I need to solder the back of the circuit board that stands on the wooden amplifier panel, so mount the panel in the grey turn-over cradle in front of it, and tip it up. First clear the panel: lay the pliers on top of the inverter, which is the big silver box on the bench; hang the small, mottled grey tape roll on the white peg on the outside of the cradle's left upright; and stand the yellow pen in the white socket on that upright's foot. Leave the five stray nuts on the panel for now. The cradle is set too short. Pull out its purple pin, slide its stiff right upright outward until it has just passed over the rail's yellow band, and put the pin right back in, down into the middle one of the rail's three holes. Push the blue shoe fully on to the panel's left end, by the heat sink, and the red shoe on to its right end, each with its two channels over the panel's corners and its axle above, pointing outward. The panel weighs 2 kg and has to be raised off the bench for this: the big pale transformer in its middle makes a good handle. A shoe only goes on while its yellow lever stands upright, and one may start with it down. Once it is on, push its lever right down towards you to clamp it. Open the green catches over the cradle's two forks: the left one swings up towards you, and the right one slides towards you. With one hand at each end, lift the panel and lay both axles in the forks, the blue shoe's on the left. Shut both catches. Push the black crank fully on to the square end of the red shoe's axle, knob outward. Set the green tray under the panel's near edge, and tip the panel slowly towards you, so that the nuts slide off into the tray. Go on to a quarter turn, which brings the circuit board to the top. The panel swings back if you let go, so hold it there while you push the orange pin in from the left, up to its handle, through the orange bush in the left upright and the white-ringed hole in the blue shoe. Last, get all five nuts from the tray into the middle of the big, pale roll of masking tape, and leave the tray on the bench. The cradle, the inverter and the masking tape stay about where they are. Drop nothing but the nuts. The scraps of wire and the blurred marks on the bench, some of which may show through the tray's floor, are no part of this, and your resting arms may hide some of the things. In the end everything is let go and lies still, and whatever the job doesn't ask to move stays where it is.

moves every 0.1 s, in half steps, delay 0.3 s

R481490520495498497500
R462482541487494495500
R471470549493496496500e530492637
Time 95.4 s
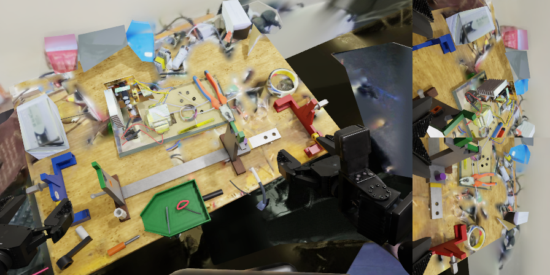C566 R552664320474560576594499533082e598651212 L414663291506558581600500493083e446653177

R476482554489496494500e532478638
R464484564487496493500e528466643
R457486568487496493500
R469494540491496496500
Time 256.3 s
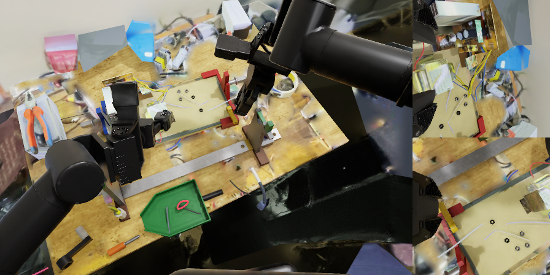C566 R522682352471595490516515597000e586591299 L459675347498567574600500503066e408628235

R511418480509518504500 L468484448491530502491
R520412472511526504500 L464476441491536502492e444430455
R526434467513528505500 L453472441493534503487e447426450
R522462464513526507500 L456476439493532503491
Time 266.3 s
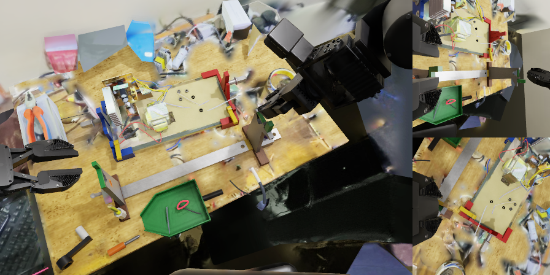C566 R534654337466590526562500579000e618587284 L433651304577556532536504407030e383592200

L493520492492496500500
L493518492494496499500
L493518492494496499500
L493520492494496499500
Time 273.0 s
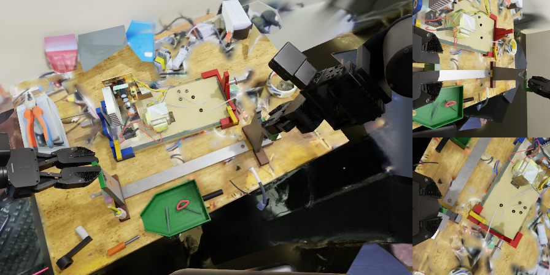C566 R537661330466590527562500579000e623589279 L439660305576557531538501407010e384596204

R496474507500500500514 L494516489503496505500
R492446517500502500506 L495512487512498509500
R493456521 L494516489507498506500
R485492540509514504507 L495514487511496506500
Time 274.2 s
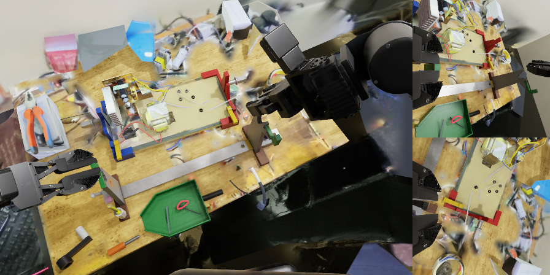C566 R529658345468584544577497563021e618592282 L440656304569554549536534413010e383588195

R468528561509518508508 L496514483516496510500
R483520539505512503500 L495516485509496506500
R483526533505512505500 L495518485507496506500
R477532550509518508500 L495516485515498507500
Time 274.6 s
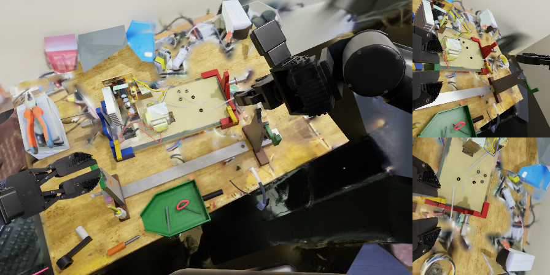C566 R524662355470580552584497554031e613598285 L441655302566551556533547418010e383585193

R473544551509520508500 L496516483516498510500
R485532532505512505500 L495518485507496506500
R488538528505512505500 L496518483513496507500
R483542539510516508500 L498516481522498511500
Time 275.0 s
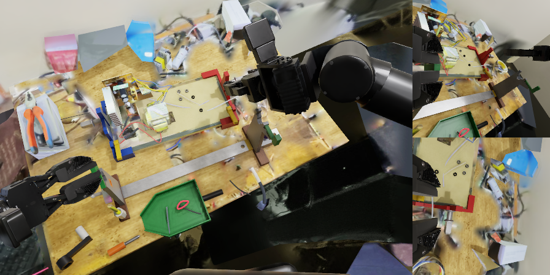C566 R519667365472575560590498544033e608603287 L441654301563546562531559425010e384582190

R485542523505512507500e475544495 L496518483514498509500
R499524506e489526494 L498518483516496510500
R502504502 L498516479526496514500
L499518475530498515500
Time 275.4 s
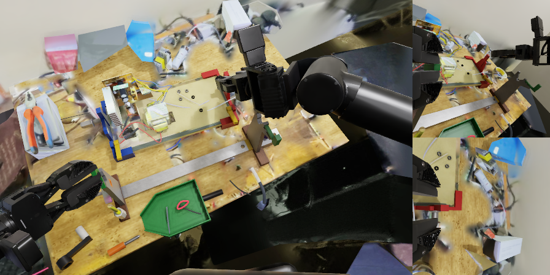C566 R516674372475570567593500536033e602609288 L442653299561540569527572435010e384580189

L499518475530498515500
L499520475530496515500
L499520475529496517500e502514490
L499522475529496517500e501520494
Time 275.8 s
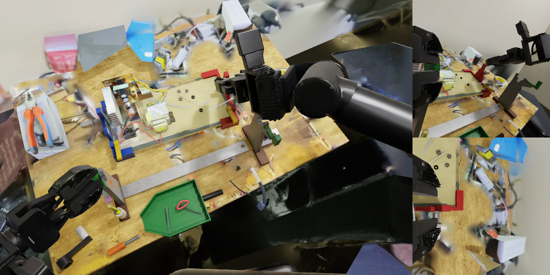C566 R516675373475570567594501534033e601612287 L443652297558528577519587454010e384579187

L499522477532498515500
L499524477532498515500
L498524479528498514500
L497524485514496509500
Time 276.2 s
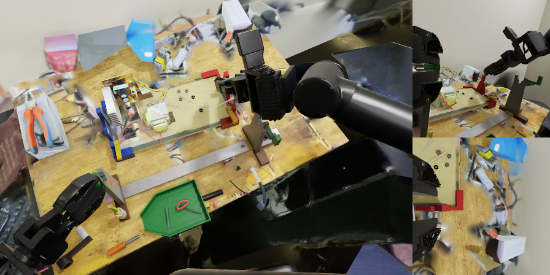C566 R516675373475570567594501534033e601612287 L444652293555513583509597478010e384581186

L495524485513496507500
L497524485516498510500
L498526483518498510500
L495524487509496506500
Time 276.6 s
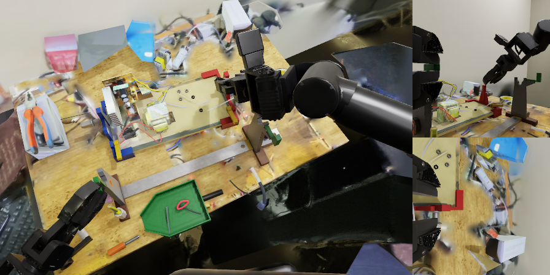C566 R516675373475570567594501534033e601612287 L445653291554501584501600498010e384586188

L495524487509496506500
L495524485516498510500
L495522487509498508520
L494520490497496503520
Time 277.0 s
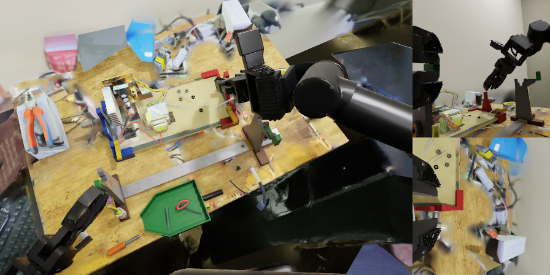C566 R516675373475570567594501534033e601612287 L446653289554492584496599512010e384590190

L491516494496496501515
L489516494498496502506
L489516494
L489516494
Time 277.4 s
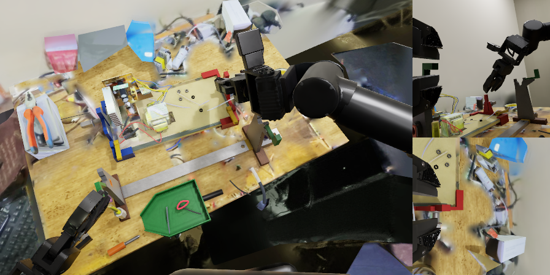C566 R516675373475570567594501534033e601612287 L447654288555489583493598518026e384593191

L489516494
L489516494
L489516494
L489516494
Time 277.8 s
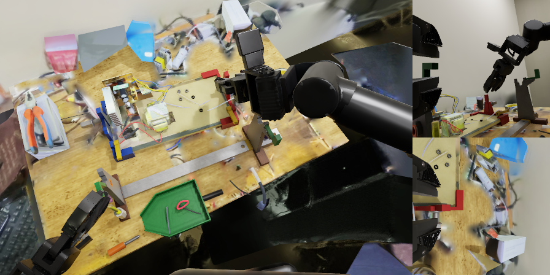C566 R516675373475570567594501534033e601612287 L447654288555489583493598518029e384593191

L489516494
L493510494
L497506497
L498504500
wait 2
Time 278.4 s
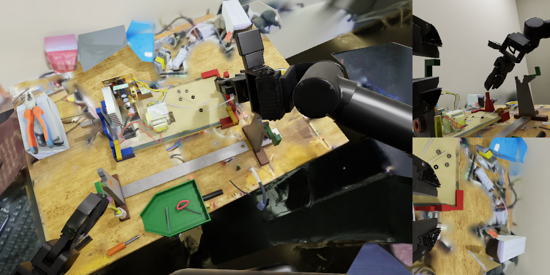C566 R516675373475570567594501534033e601612287 L446656288554490584492598517029e384593190

L496502499
hold
L483504474
L466508448
L472512457
L476514480484504499500
L471514492473508494500
L466514515468506495500
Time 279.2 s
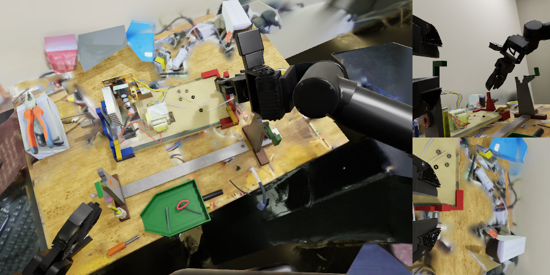C566 R516675373475570567594501534033e601612287 L442657282553490584492598517029e384590189

L476512534466504495500
L480508545467504493500
L477508548466504495500
L476510552466502495505
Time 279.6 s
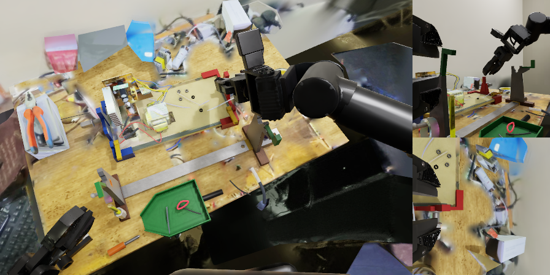C566 R516675373475570567594501534033e601612287 L437661282557505582496600496029e384585187

L476508554466500495505
L476510556466500495505
L475510558466498495500
L475512560466496495500
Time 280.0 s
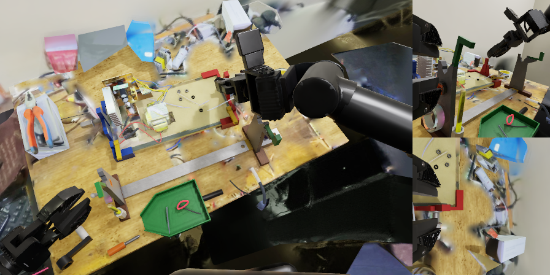C566 R516675373475570567594501534033e601612287 L433665290559525577501595469031e384585189

L477512560466496495500
L477512560466494497500
L476512562466494497500
L474512562467492499500
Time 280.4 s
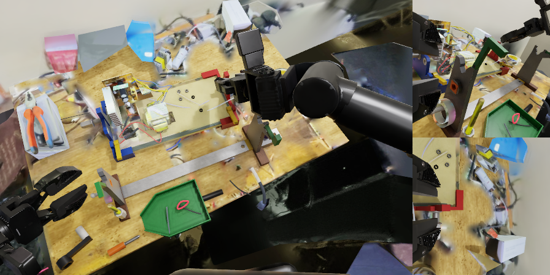C566 R516675373475570567594501534033e601612287 L428670301559543568505583444034e384590194

L474512564467490499500
L474512562467490499500
L476512562467490501500
L477512560467488501505e513512572
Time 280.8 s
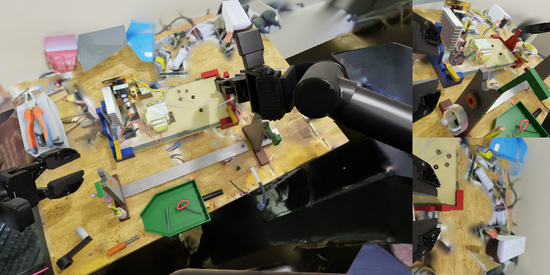C566 R516675373475570567594501534033e601612287 L423674312557560557509564424035e384597203

L479510561467486501505e516506577
L476512556466486505500
L480512555468486505500
L481510551470486506500
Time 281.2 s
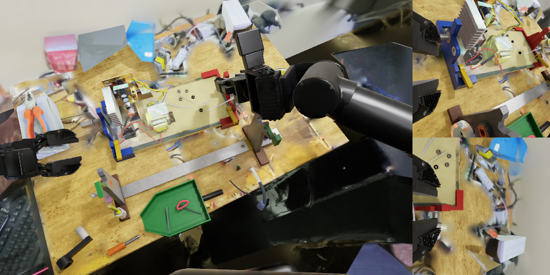C566 R516675373475570567594501534033e601612287 L418679323553573544516542411037e387602216

L484508544472486506500
L489504532481490504500
L490504527485492505500
L488508520482492506500
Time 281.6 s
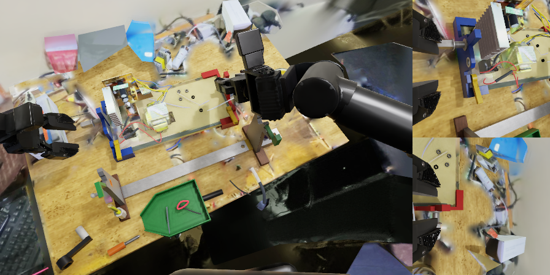C566 R516675373475570567594501534033e601612287 L414682333546584529524520405039e393604232

L493504521485492505500
L492502517489492504500
L494502511493496503500
L494502509493496503500
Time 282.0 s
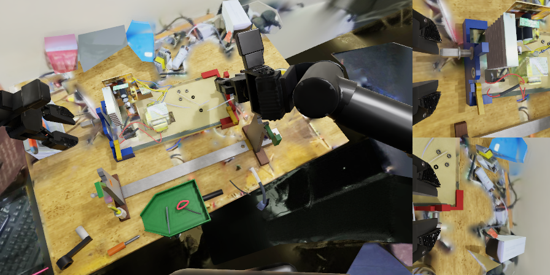C566 R516675373475570567594501534033e601612287 L412684338541589520529508405039e398604242

L494504509491496504500
L494502511491496504500
L494502511491494504500
L494502509493494503500
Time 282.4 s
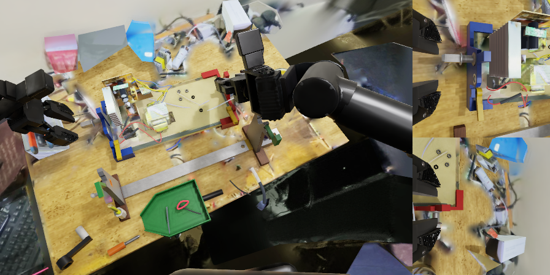C566 R516675373475570567594501534033e601612287 L411685340539591516533503406039e403604248

L497500505
hold
hold
hold
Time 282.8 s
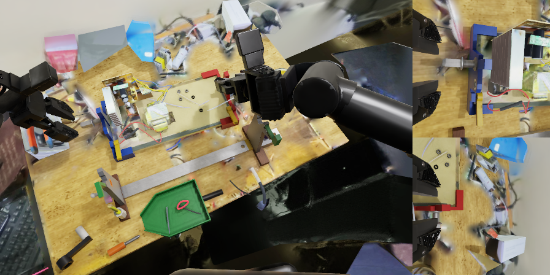C566 R516675373475570567594501534033e601612287 L410685342537592513536498407039e407604253

hold
R495516515 L513514507500504500500
R491534531500502498500 L525530516502506500500
R492544535 L533540517502506500500
R492544535500504500500 L529542517502504500500
R499526522500504500467 L516526510502502500461
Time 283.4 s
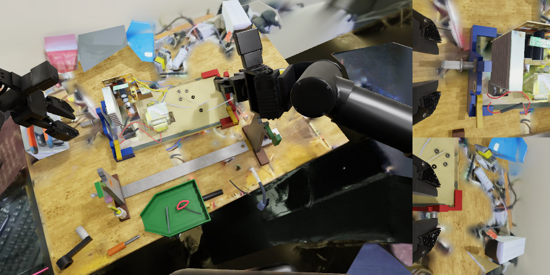C566 R515677375475570567594501534033e599613288 L412687343537592512535499406039e409604255

R503510507498502500467 L506510501500500500461
R502500502500500500476 L497502497500500500471
R500500500500500500489 L497502497500500500486
R500500500500500500489 L498502498500500500486
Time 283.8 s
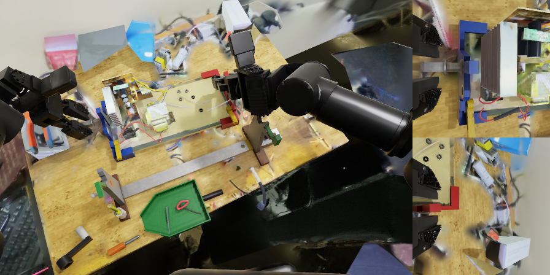C566 R513684380477570567595500532018e593615289 L417693346537592513532500405022e416607259

R500500500500500500489 L497502497500500500486
R502472500 L497474497
R502446498 L498446498
R501420506 L498422502
R500396518507500504490 L498406510
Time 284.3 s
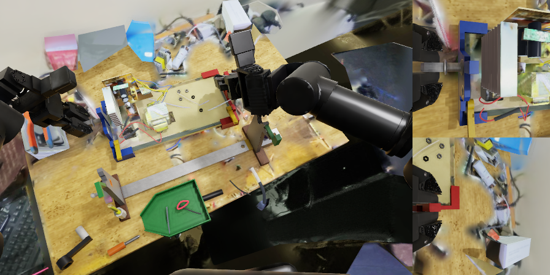C566 R513684380477571567595500532012e594614290 L417692346537592512532500405014e415607259

R498382518507498504490 L500396500504496499490
R497378512507498504490e513474507 L501390488504494499490
R500378500507496504490e518478500 L504388472504494499490
R504382489507496506490 L508392463504494499490
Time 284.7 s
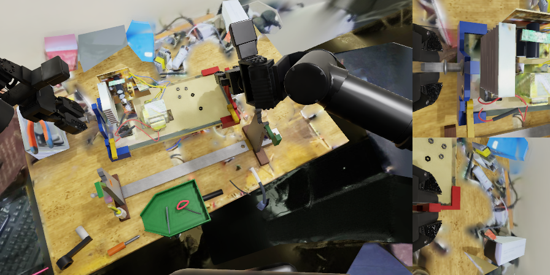C566 R514674377476573564594500534012e596610290 L417681343537592511532498405014e407602254

R515412470505498503490 L514424452504496499490
R521436460507500504490 L518448447506498499490
R521456460506500501490 L517466448
R522466456 L519474449e472478451
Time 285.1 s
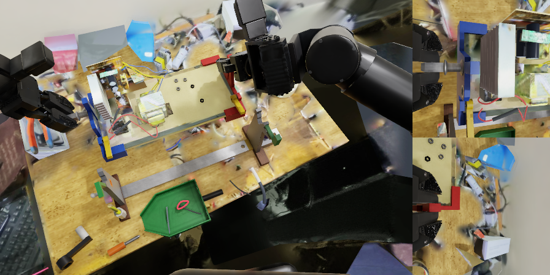C566 R514656373474572564593501537012e601606290 L419663335536592512536498407014e396594244

R525470452505502503490 L520478445e474478449
R524474454505502503490 L517478448
R524476454505502503490e537508469 L517482448
R527474451505502503490e541506464 L522484445
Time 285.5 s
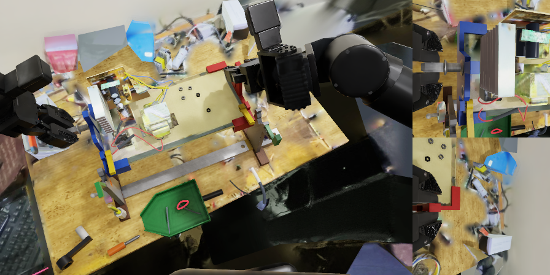C566 R519651361473572564592500538012e609605286 L424659323537592513536499407014e390591233

R518478471 L514486464
R516478473506502501490 L512488466
R523476462506504501490 L516486456
R527482449 L520490445
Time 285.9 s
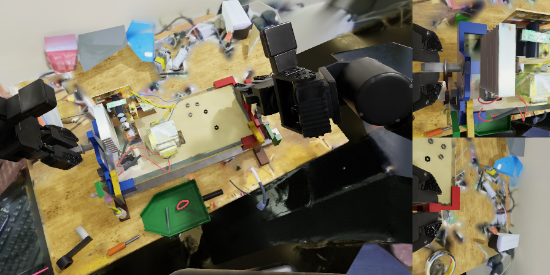C566 R523651350473572564592501539012e617606279 L428658311537592513536498407014e386589223

R527486451 L520494445
R518500473505502503490 L511506468
R508514493 L502520490
R505520507 L498528502
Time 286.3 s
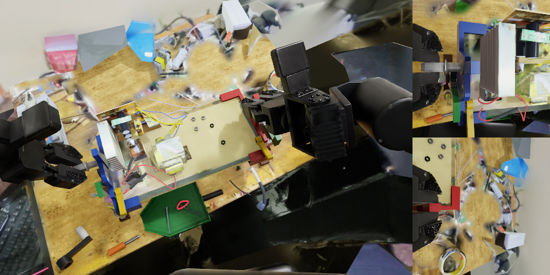C566 R528651339473572564592501538012e623605274 L432658300537592513536499407014e384588216

R503522507 L498530502
R502510509 L497516503
R502502511 L497510505
R501502513 L494508507
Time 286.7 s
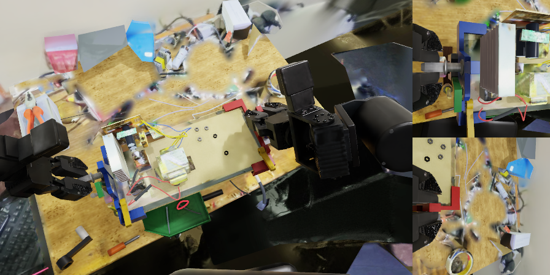C566 R529656335473571564592501538012e626605270 L434664297537592513536499407014e384589213

R502498511 L495504505
R505500507 L498506502
R505504505 L498508502
R505506505e499512494 L496508501
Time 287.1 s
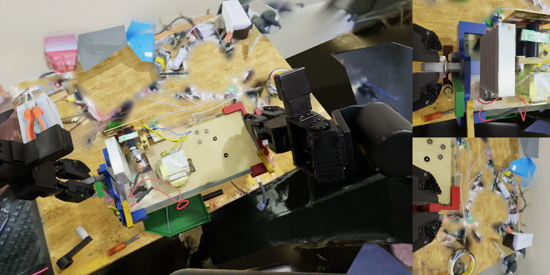C566 R529659335472571565592501538012e626607269 L434667297537592514536499407014e384590213

R505508503e499512494 L496506501
R506510501 L496508499
R503506503 L496508501
R503504503 L496506499
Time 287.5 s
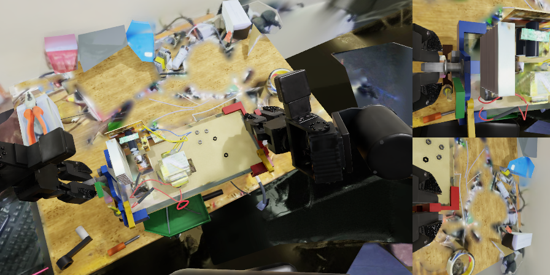C566 R529661336472570565593501538012e626608268 L434670296537592514536500407014e384590213

R504502501 L496502499
R504502501 L496502499
R504502501 L496502499
R504502501 L496502499
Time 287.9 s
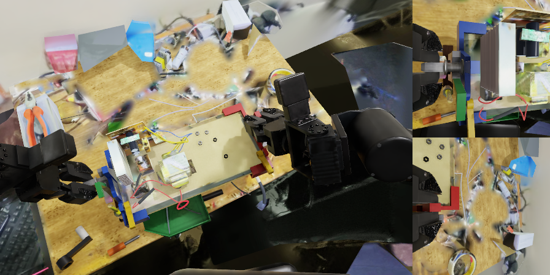C566 R529662336472570566593501538012e626609268 L434671297537592515536500407014e384591212

R504502501 L496502499
R504502501 L496502499
R504502501 L498502500
R504502501 L498502500
R504502501500500498519 L498502500500498502536
R504502501500500498519 L498502500500498502536
R504500501500500500516 L500500498500500500531
R502500500500500500507 L504500499500502498514
L504500499
hold
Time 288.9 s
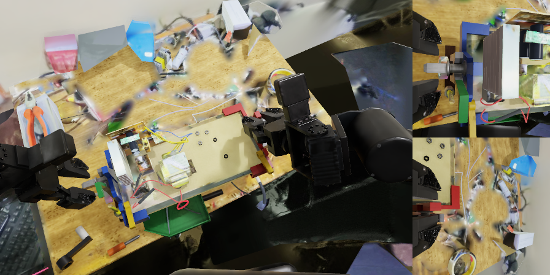C566 R529662336473570566593501538025e626609268 L433671297536592515537500407041e384591212

hold
hold
hold
hold
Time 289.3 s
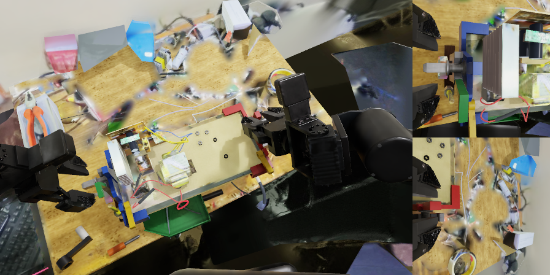C566 R530662336473570566593501537029e627608267 L433671297536592515537500407049e384590212

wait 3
R509474477 L489468496
R518450455 L475438491
R521456443502500500494 L488430491505498495500
R520476437502500500494 L511440486506498489500
R520490427500498502495 L523444480507500485500
R512494454 L512464490506500491500
R520516465502498500476 L521470486507498487500
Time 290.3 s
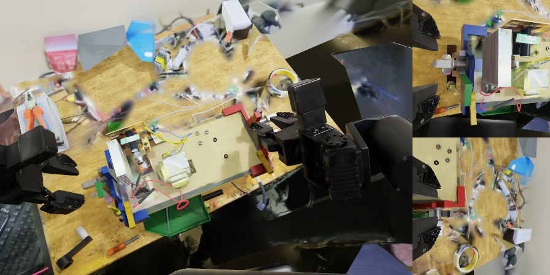C566 R534656327474570566593500537027e631603263 L432661293540591515537499407050e383587207

R536532465504500501476 L540464476509500479500
R536540457498500500484 L534468477508500483500
R521534478496500501500 L528506496504500493500
R515540495496500499500 L529534508
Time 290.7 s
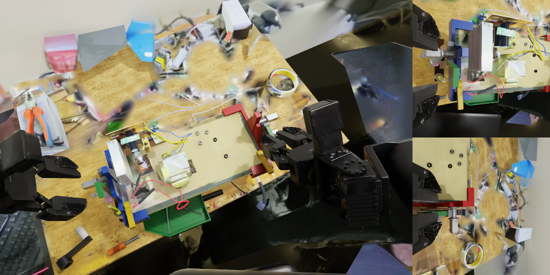C566 R538656319472567569593500537009e637596257 L438653289549585519536499407050e383585200

R510538508493500496500 L525540516
R508538512491502494500 L515534524
R507536516491500492500 L499508533
R505536515490500492500 L490486537
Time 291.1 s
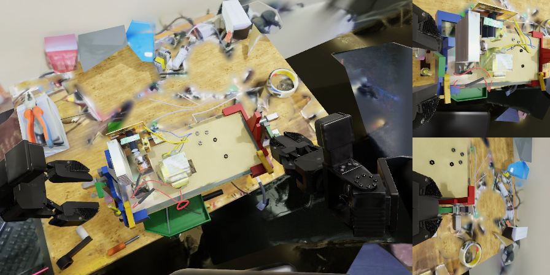C566 R540656319470563571593502538000e639592253 L444655289554582521536500407050e383585198

R504536517489502494500 L482480547
R506536518491502494500 L479484551
R512536503491500494500 L479494549
R514536493489500494500 L479502549
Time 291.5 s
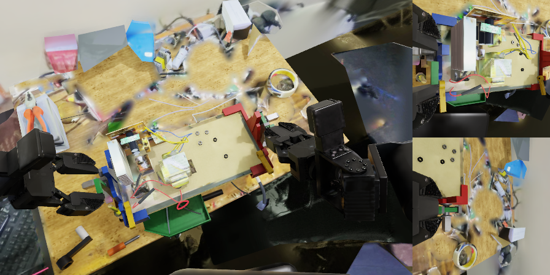C566 R537656325470563571593502538000e637597256 L444656294554582519536499407050e383587205

R500500500500500500500 L500500500
R500500500 L500500500
L497500505
L496500511
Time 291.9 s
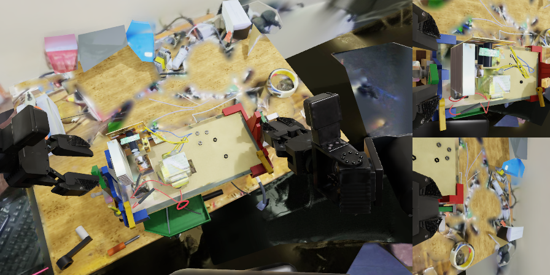C566 R537655327470563572593502537000e636598257 L441655302554582520536499407050e384588211

hold
hold
hold
hold
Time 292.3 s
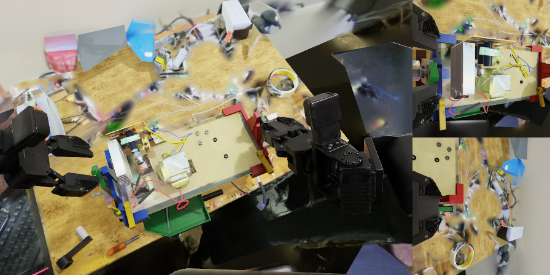C566 R537656327470563572593501537000e636597257 L441655302554582520536499407050e384588211

R505486485 L494502517
R513472468 L491504531
R515464460 L491512533
R515464458 L489520530
R507478475 L491528525
R500492490 L491532523
L493522513
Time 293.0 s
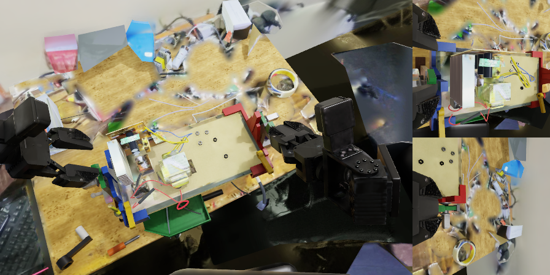C566 R539650321470563572593502537000e639592254 L439657308554582521536500407050e384590215

L494510507
L479478493
L465454480
L473458484502496502500
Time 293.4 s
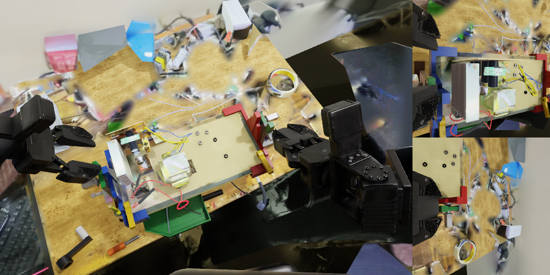C566 R540648319470563572593501537000e640588253 L439661311555581520535499406051e385591217

L480496469493492513495
L478524448483488523495
L487518464486492515500
L489518465489492512495
